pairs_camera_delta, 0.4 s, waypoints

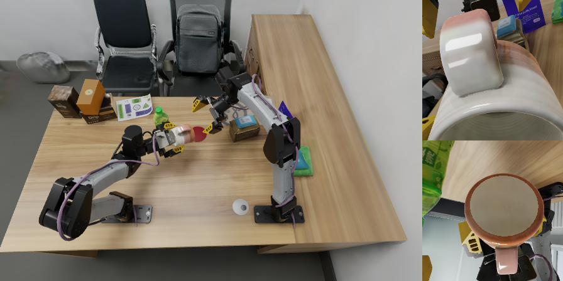R -42 -80 879, -76 52 38, 44 85 -29, 94. L -134 -15 899, 84 -30 44, 37 93 -6, 78. Camera 945, 2 -50 -87

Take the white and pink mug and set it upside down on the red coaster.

R: position x=-62 y=+52 z=+27 rotation rx=-1.8 ry=-0.1 rz=+0.1 grip=+1 | L: position x=+0 y=+0 z=+1 rotation rx=-0.1 ry=+0.0 rz=+0.0 grip=-10
